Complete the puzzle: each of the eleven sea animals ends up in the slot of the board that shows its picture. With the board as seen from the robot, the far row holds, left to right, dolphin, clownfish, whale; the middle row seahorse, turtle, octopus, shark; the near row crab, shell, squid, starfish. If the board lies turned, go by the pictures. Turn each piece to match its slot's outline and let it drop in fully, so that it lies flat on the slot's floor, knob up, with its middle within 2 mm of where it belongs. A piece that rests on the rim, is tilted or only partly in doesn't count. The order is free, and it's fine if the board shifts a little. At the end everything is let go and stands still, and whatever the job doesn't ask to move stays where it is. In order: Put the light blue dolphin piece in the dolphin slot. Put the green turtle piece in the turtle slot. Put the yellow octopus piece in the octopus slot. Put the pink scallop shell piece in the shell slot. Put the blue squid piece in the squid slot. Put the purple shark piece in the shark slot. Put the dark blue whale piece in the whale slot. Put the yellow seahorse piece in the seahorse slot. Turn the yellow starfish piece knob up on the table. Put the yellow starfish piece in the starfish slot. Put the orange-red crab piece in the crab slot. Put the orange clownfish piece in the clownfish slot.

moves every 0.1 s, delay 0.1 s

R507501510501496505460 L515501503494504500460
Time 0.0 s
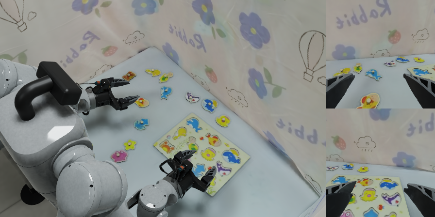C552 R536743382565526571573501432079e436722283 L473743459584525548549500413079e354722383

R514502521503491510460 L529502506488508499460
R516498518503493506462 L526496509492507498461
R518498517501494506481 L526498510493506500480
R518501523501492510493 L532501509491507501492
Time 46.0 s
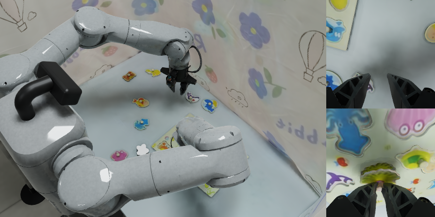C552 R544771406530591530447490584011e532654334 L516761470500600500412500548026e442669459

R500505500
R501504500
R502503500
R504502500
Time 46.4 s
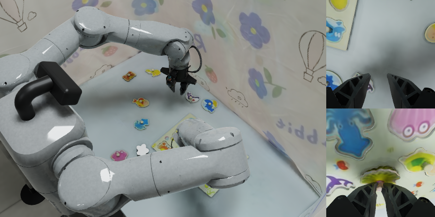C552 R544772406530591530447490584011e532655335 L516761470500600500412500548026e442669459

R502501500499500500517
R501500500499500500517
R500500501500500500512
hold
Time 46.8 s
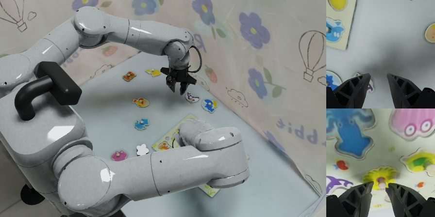C552 R545773406530591529447490584025e532655335 L516761470500600500412500548026e442669459

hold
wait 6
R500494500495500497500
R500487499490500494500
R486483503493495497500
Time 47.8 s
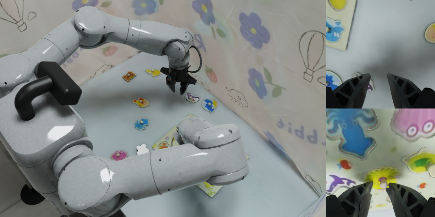C552 R545772405533591524448496585026e532654337 L516761470500600500412500548026e442669459

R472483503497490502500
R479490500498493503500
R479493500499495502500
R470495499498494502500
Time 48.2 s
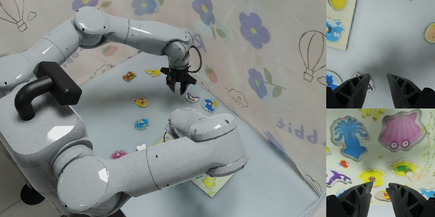C552 R536767406529593522439500580026e530649339 L516761470500600500412500548026e442669459

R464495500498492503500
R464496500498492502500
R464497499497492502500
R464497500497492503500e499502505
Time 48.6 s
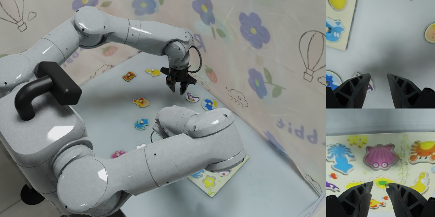C552 R521765406523595522431500572026e529647341 L516761470500600500412500548026e442669459

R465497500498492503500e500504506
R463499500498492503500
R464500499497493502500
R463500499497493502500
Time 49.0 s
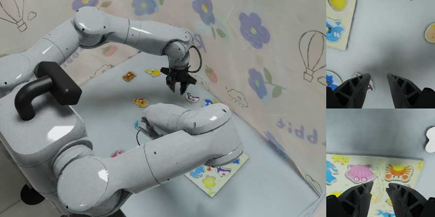C552 R507764406517596520424500565026e528648346 L516761470500600500412500548026e442669459

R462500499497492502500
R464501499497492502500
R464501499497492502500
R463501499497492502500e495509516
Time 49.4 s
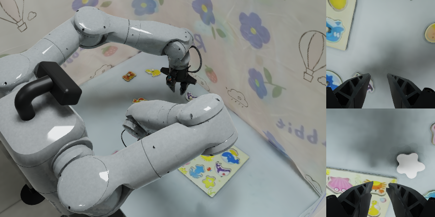C552 R492765406513598518417500556026e525649353 L516761470500600500412500548026e442669459

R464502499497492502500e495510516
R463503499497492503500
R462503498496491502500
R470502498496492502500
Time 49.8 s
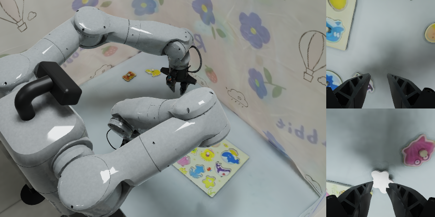C552 R479765406508598516412500548026e523652359 L516761470500600500412500548026e442669459

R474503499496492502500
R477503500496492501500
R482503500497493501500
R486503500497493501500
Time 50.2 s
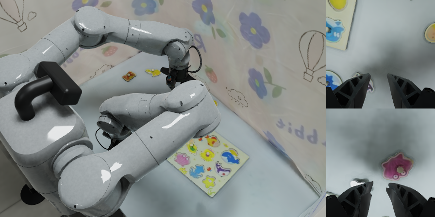C552 R468766405504599511407500538026e519654366 L516761470500600500412500548026e442669459

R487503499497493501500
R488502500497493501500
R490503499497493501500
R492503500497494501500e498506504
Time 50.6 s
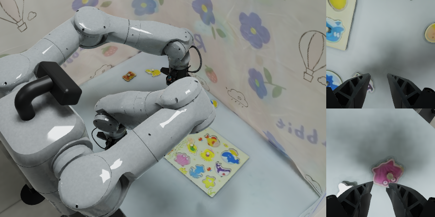C552 R463768405502600506404500527026e516655370 L516761470500600500412500548026e442669459

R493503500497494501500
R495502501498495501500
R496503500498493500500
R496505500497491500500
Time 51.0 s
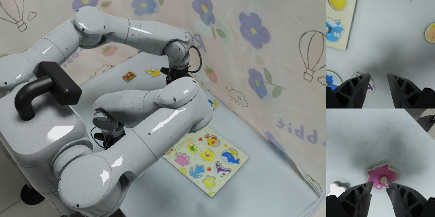C552 R460769405500600503402500518026e515657371 L516761470500600500412500548026e442669459

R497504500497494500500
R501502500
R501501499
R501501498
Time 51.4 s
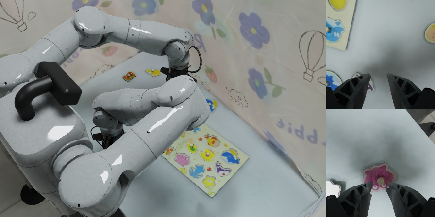C552 R459770405500600500401500513026e514657373 L516761470500600500412500548026e442669459

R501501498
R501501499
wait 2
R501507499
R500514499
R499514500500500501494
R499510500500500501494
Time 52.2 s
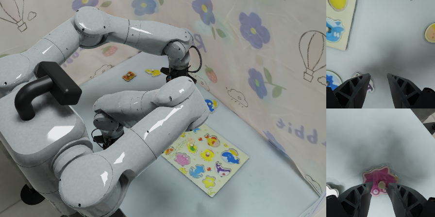C552 R460773405500600500401500513025e513659374 L516761470500600500412500548026e442669459

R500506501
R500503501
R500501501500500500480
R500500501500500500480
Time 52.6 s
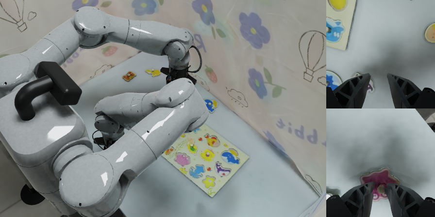C552 R460775405500600500401500513011e513661374 L516761470500600500412500548026e442669459

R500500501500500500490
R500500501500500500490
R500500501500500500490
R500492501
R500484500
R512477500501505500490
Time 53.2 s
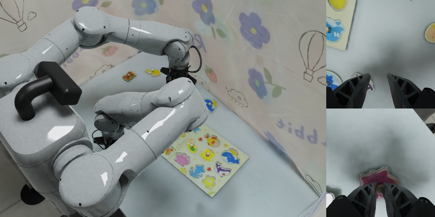C552 R459773404499600499401500513011e514659372 L516761470500600500412500548026e442669459

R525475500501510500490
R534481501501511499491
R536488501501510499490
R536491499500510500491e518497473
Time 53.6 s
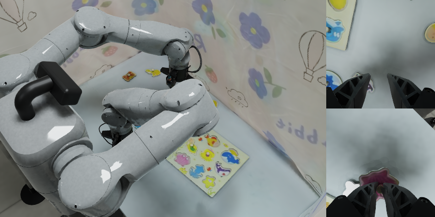C552 R469766404500600500403500525011e519654365 L516761470500600500412500548026e442669459

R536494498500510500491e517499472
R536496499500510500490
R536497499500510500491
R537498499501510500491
